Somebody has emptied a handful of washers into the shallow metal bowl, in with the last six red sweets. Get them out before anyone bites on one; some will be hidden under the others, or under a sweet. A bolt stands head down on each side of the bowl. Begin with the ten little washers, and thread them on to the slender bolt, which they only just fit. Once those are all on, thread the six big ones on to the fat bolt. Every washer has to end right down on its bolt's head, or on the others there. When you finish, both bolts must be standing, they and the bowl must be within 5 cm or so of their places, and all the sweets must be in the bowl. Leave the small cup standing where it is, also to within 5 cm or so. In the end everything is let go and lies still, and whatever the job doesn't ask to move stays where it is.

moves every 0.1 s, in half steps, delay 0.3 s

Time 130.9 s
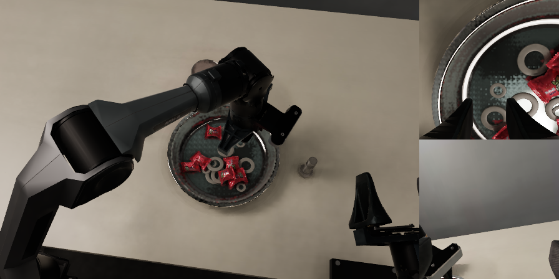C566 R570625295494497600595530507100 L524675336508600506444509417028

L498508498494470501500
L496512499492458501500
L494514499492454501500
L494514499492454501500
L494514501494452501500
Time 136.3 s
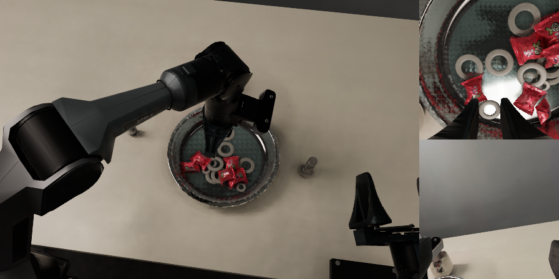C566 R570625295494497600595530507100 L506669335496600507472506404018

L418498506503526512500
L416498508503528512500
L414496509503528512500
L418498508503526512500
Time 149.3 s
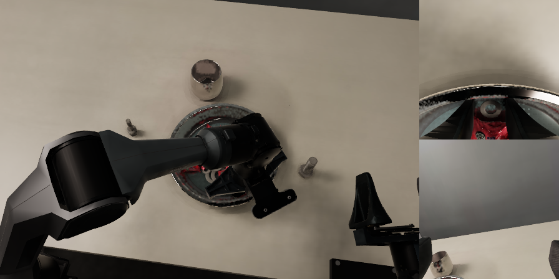C566 R570625295494497600595530507100 L522685309499600500411499455027

L495510505
L494510503
L496508502500498502485
L496506500500500502485
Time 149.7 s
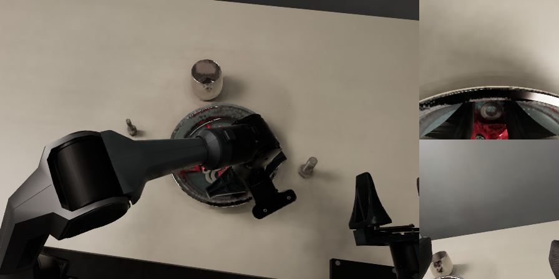C566 R570625295494497600595530507100 L522686309500600500411500455027

L494506499498500502492
L492506497
L492506497
L494506497
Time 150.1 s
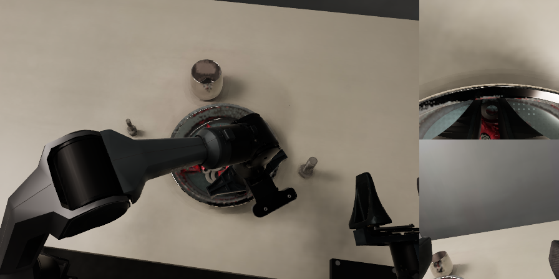C566 R570625295494497600595530507100 L523686310501600501411502455014

L494506497
L494506497
L494506499
L494500499
L494492499
L494490499
L494486499
L498480498
L500474500
L502468500
L504464501
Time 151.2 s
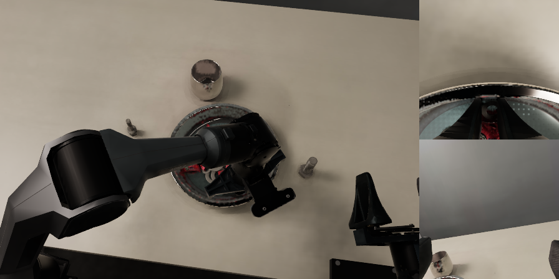C566 R570625295494497600595530507100 L522686310500600500411500454013

L508458503
L515456506505500493500
L519458510505500491500
L524458511507500489500
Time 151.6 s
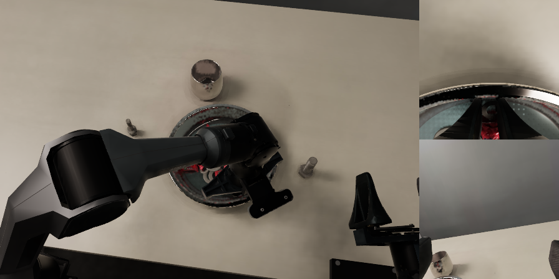C566 R570625295494497600595530507100 L519686308495600497411495455013

L524460511507500489500
L522462511507500489500
L522462511507500489500
L522462511506500487500
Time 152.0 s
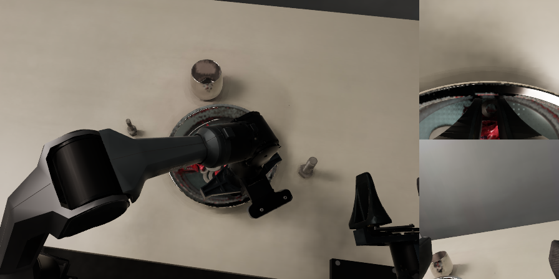C566 R570625295494497600595530507100 L519685308494600497411494455013

L519468510507500489500
L513482506505500493500
L507494505
L502500504
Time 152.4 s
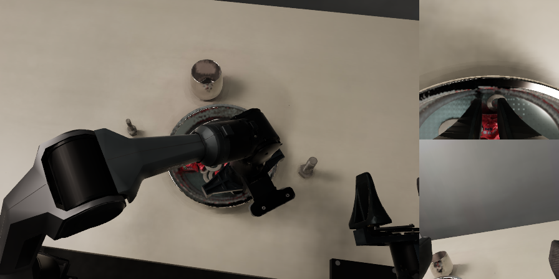C566 R570625295494497600595530507100 L520682309497600498411497455013

hold
hold
L502494500500486500525
L500488500500472500525
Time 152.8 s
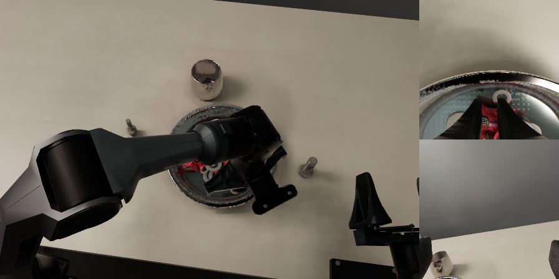C566 R570625295494497600595530507100 L521681309499600499411499455013

L498482500498460500514
L496480500498456500500
L492480499498456500500
L488482501498454502500
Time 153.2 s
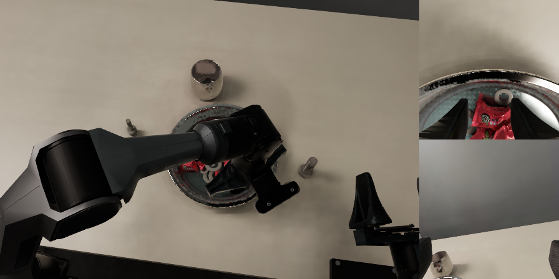C566 R570625295494497600595530507100 L522679310500600500417500444037

L484486502496454502500
L478490505496454502500
L476492505496454502500
L474494505496454502500
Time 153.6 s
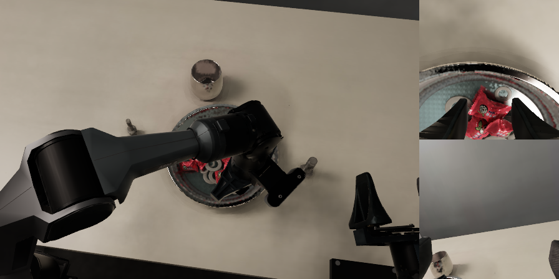C566 R570625295494497600595530507100 L522676310501600501433501426037

L474498503496454502500
L474498503496454502500
L474500503496454502500
L474500505496454502500
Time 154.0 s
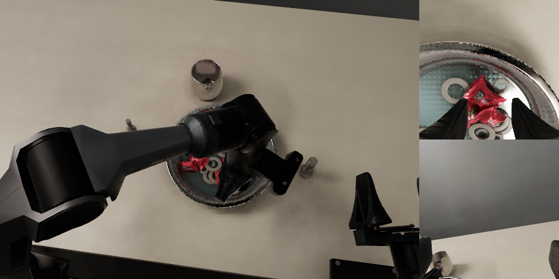C566 R570625295494497600595530507100 L520674312501600501451501413037

L474500505496456502500
L476498505496456502500
L482500502498468502500
L482500502498468502500
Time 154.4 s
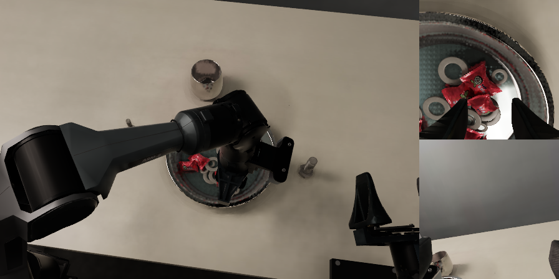C566 R570625295494497600595530507100 L516673313501600500477500403037

L478502503498466502500
L482502504498472502500
L488502503498484502500
L492504501498494502500
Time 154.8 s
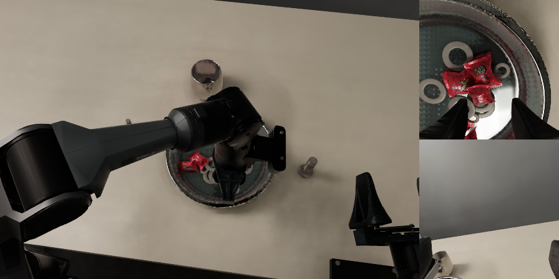C566 R570625295493497600595530507100 L515673313501600500494500400037

L494504501
L494504501
L494504499
L494504499
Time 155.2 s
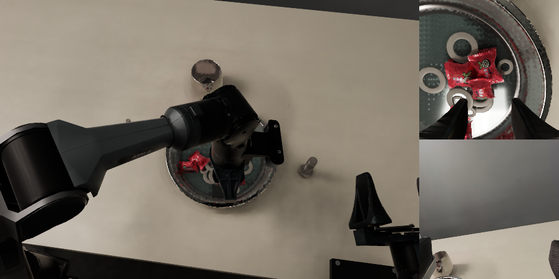C566 R570625295493497600595530507100 L513672314500600500503500400037

L496504499
L496504499
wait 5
L500506502500498500500
L499512504
L498512502500496500500
L499516504
L500518504500494500500
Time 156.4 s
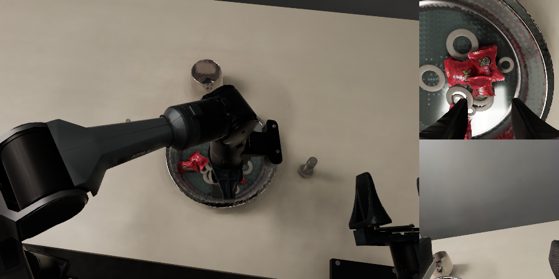C566 R570625295493497600595530507100 L513673314500600499503499400037

L503516506
L501520506
L501522506500494500500
L500520504
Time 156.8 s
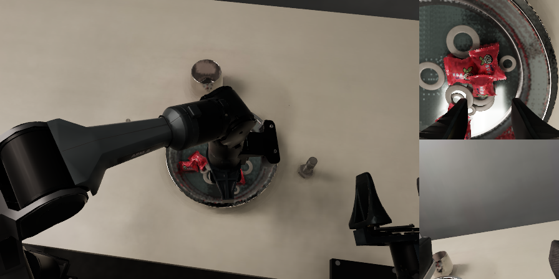C566 R570625295493497600595530507100 L512674314499600499505499400037

L500522504
L500522504500496500500
L500520504
L500522504
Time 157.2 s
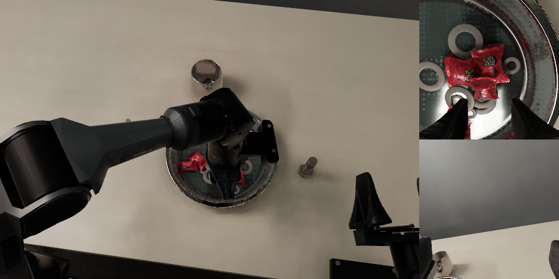C566 R570625295493497600595530507100 L512676315499600499508499400037

L502522504
L502520504
L502522502
L502524502
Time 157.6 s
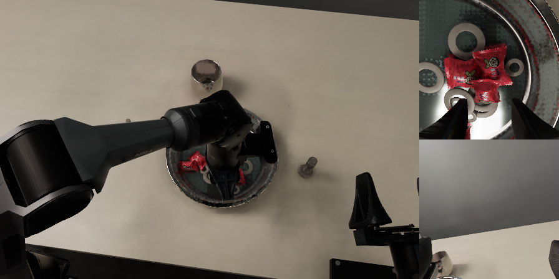C566 R570625295493497600595530507100 L511678315499600499509499400037

L502520502
L502518502
L502518502
L502518502
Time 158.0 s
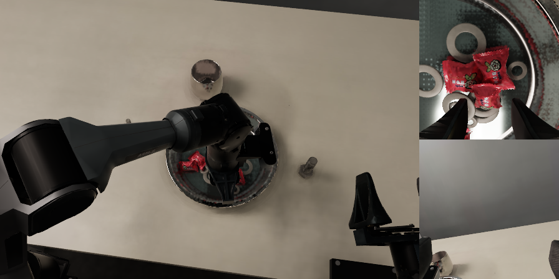C566 R570625295493497600595530507100 L511681315499600499509499400037

L502516500
L502514500
L502512500
L502510500
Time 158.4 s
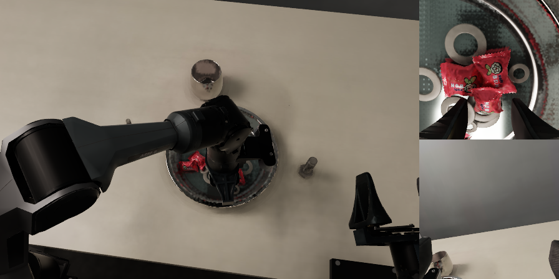C566 R570625295493497600595530507100 L511682316499600499509499400037

L502508500
L502508500
L502508500
L502504500500498500472
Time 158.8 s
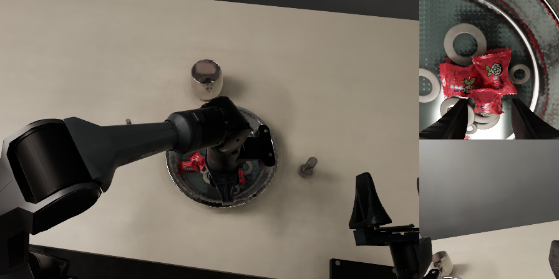C566 R570625295493497600595530507100 L511683316499600499509499400037

L502502500500498500472
L502500500500498500484
L502500500500500500487
L502500500500500500487
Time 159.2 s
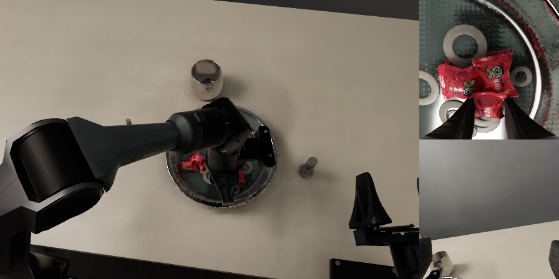C566 R570625295493497600595530507100 L511684316499600499510499400025

L502500500500500500487
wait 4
L500494500
L500488500
L500484500
L500480500
L498476500
L498472500
L500468500
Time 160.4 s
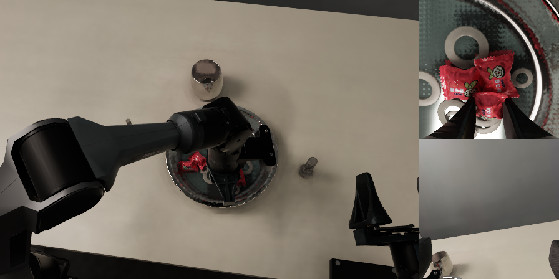C566 R570625295493497600595530507100 L512684316499600499511499401023

L500464500
L500464500
L500468500
L500474500
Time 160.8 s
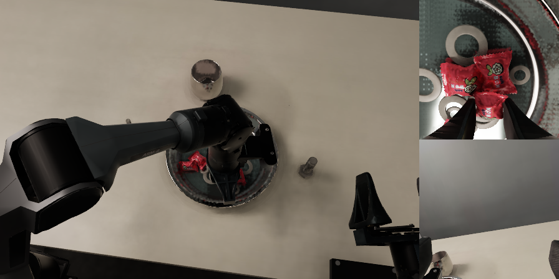C566 R570625295493497600595530507100 L512681316499600499510499401023

L498480500
L498482500
L498484500
L498484500
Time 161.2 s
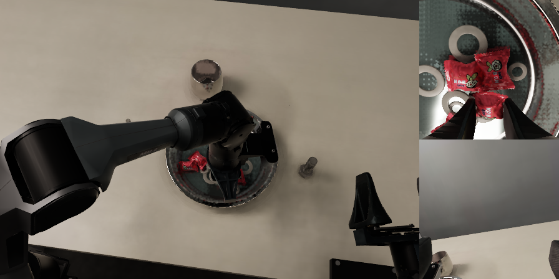C566 R570625295493497600595530507100 L512679316499600499511499401023

L498488500
L498494500
hold
hold
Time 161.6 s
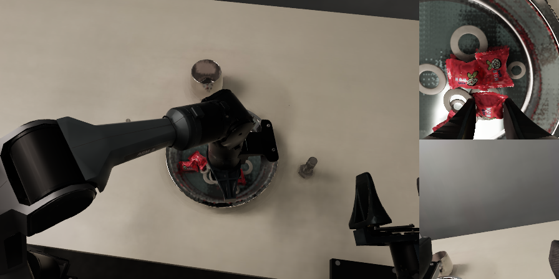C566 R570625295493497600595530507100 L512678316500600499510499401023

hold
L485492522500496500490
L469486544500494500490
L456486566500490500490
L453492574500490498490
L465496559500492498490
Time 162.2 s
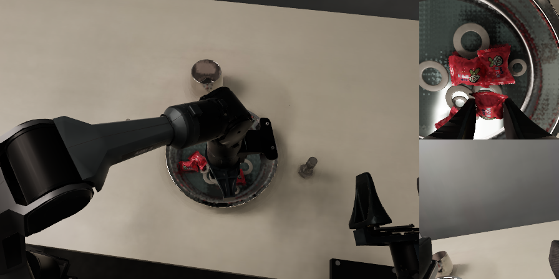C566 R570625295493497600595530507100 L511677317499600499512499401023

L465500557500492500490
L467504555500492500490
L468508552500492500490
L476512535
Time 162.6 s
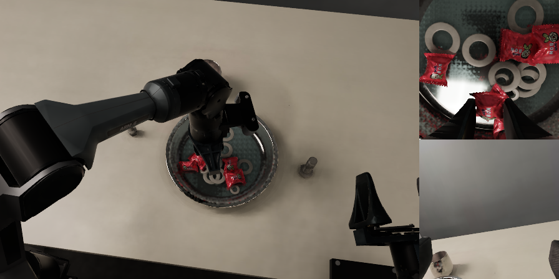C566 R570625295493497600595530507100 L503675328500600499519499402023

L487526522
L494536513
L495542511
L499536506
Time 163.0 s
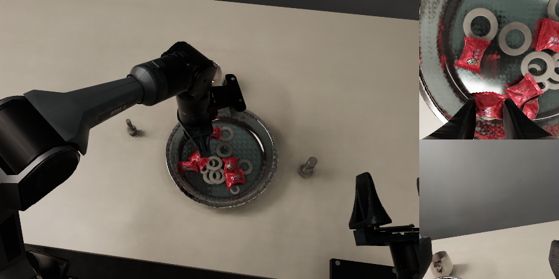C566 R570625295493497600595530507100 L498674336501600500524500403023

L499534504
L498532502
L498534500
L498536500
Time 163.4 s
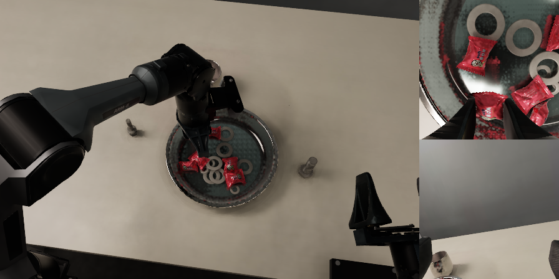C566 R570625295493497600595530507100 L498678337501600500524499403023

L498536500
L500534500
L500528500
L498522500
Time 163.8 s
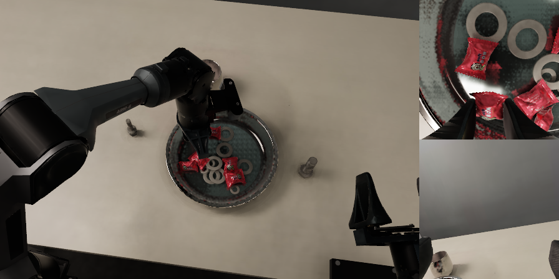C566 R570625295493497600595530507100 L498681337500600500524500403023

L498518498
L498518498
L498518498
L500516498
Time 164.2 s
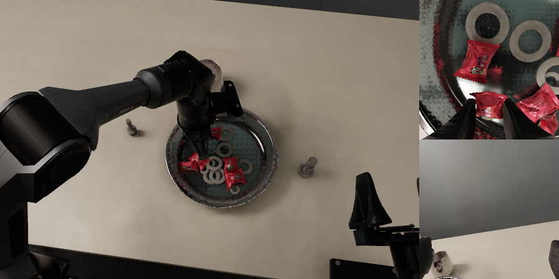C566 R570625295493497600595530507100 L498682337500600500524500403023

L498514498
L500508500
L500504500
hold
hold
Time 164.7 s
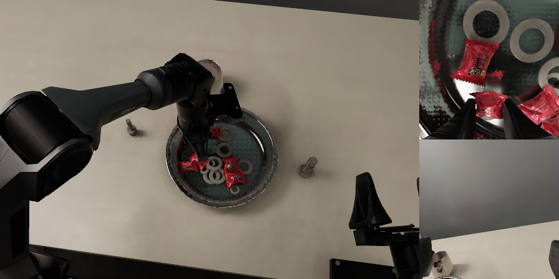C566 R570625295493497600595530507100 L498684337500600499523499403023

hold
L500500500500500500514
L502500500500500500509
L502500500500500500506
hold
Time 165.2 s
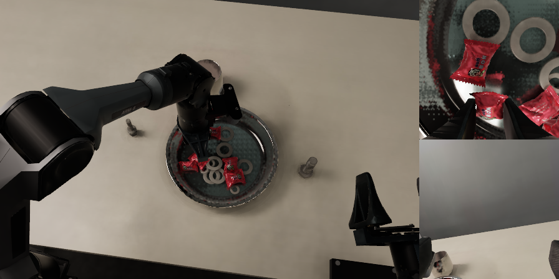C566 R570625295493497600595530507100 L497684337500600499523499403024

hold
hold
L502468498
L501440496
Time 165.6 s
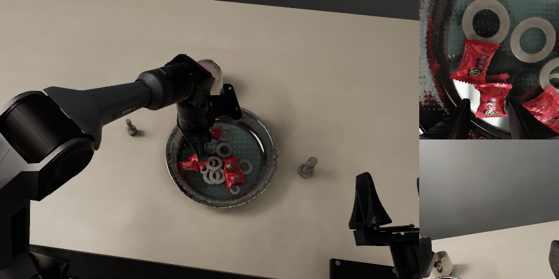C566 R570625295493497600595530507100 L497684337500600499523499403032

L510438481500486500500
L516444468500472500500
L521464457500458500500
L524478449500454500500
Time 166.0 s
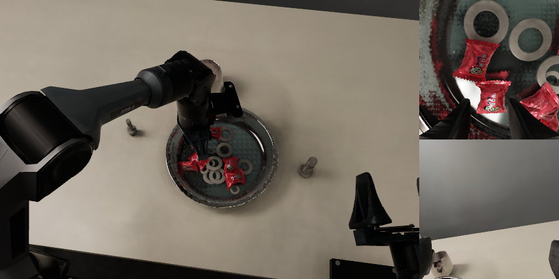C566 R570625295493497600595530507100 L498681337500600499523499403032

L522484451500454500500
L517490456500460500500
L514490464500466500500
L509490475502478500500
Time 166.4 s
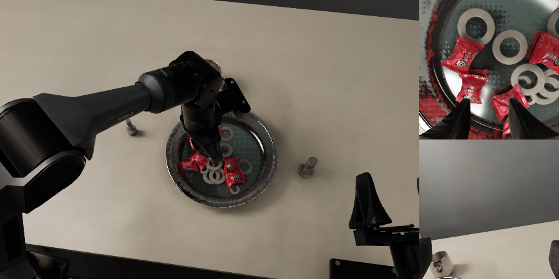C566 R570625295493497600595530507100 L501677331500600499543499410032

L508488481502482500500
L508490481502484498500
L508490481502484498500
L508490481502484498500
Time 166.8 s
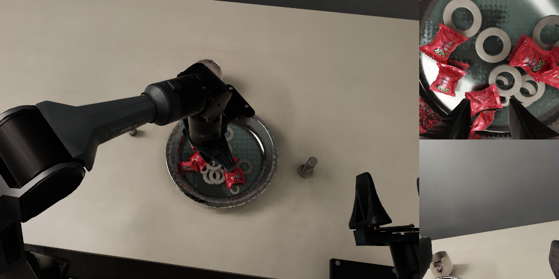C566 R570625295493497600595530507100 L503677326499600498559499419032

L510490481502484498500
L510488483502484498500
L506490487502490498500
L505490493502494498500
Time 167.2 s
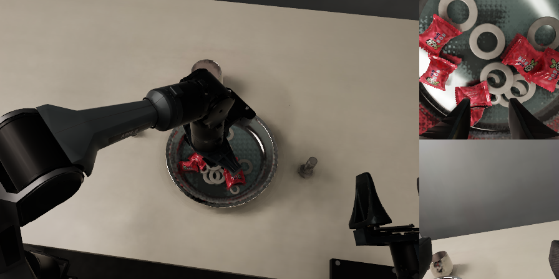C566 R570625295493497600595530507100 L504677323499600498565499424032

L503490496
L503490496
L501490496
L501490496
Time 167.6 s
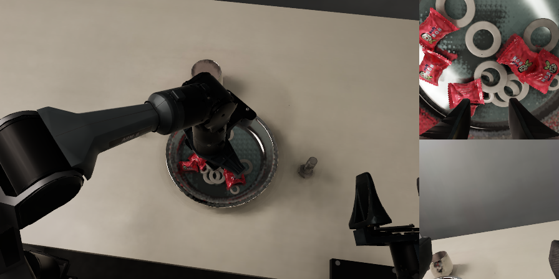C566 R570625295493497600595530507100 L505676322499600498570499428032

L502492498
L502494500
hold
hold
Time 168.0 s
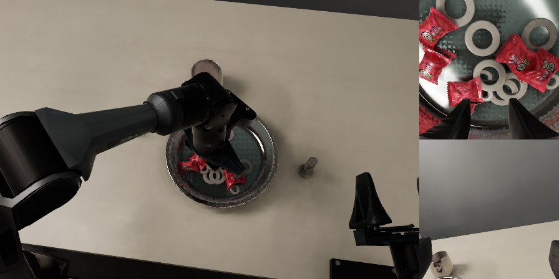C566 R570625295493497600595530507100 L505676322500600498570499428032

hold
L500506500500500500468
L500512500500500502468
L500514500500500502482
L500518500
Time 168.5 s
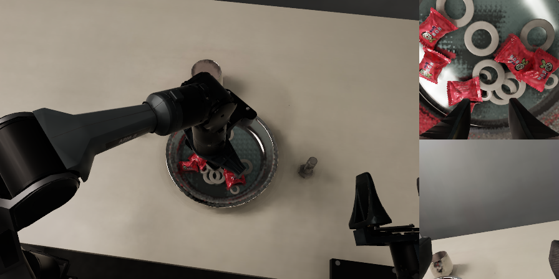C566 R570625295493497600595530507100 L505675322500600499570499428018

L498524500
L498526500
L498528498
L498530498
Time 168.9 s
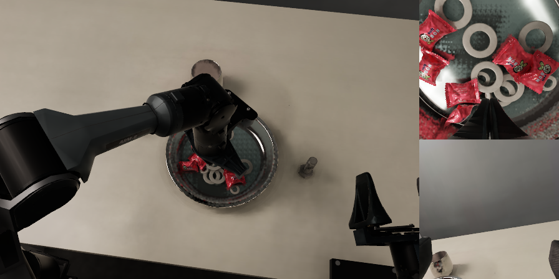C566 R570625295493497600595530507100 L506676321501600499570499429000

L496528499
L496528500
L496530500
L496528500
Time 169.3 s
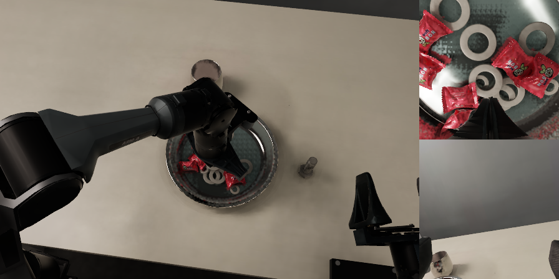C566 R570625295493497600595530507100 L506678321501600500570499429000

L496530499
L496530499
L498528498
L496522499
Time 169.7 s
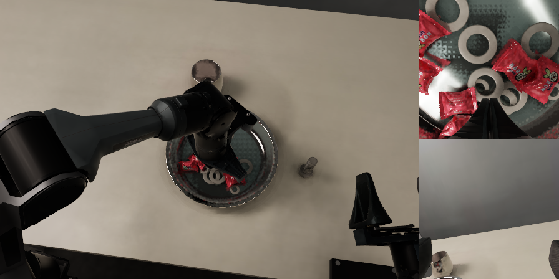C566 R570625295493497600595530507100 L506680321501600500570499429000

L496518499
L490516503
L487514508
L481514510
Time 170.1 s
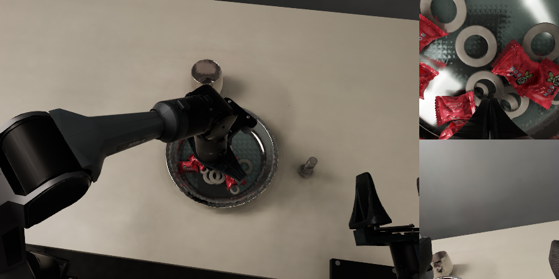C566 R570625295493497600595530507100 L506682321501600500570499429000

L485514508
L481512512
L482510514
L480510517
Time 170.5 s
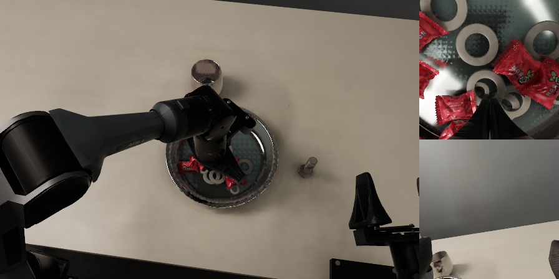C566 R570625295493497600595530507100 L505683321501600500570499429000

L483508512
L483508512
L481508512
L480508517
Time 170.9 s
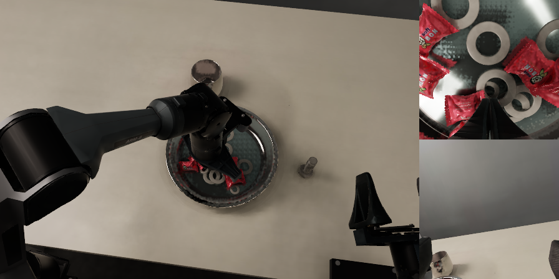C566 R570625295493497600595530507100 L504683323500600499570499429000

L484506514
L484504514
L484504514
L480504515
